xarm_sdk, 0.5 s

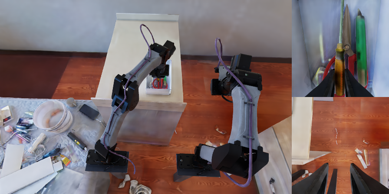R 275 -279 463, 48 -1 -88, -1 -100 1, 32. L 430 -21 351, 24 -2 -97, -4 -100 2, 13. Camera -163 28 1071, 53 2 -85, 4 -100 0
right.set_servo_cartesian([275.4, -278.7, 462.7, 179.2, -28.9, 0.0])
right.set_gripper_position(299)
left.set_servo_cartesian([429.5, -20.8, 351.4, 179.1, -14.2, -1.9])
left.set_gripper_position(126)

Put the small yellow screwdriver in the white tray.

right.set_servo_cartesian([275.4, -278.6, 462.8, 179.3, -29.0, 0.1])
right.set_gripper_position(306)
left.set_servo_cartesian([431.2, -19.6, 333.4, 180.5, -13.0, -2.2])
left.set_gripper_position(0)
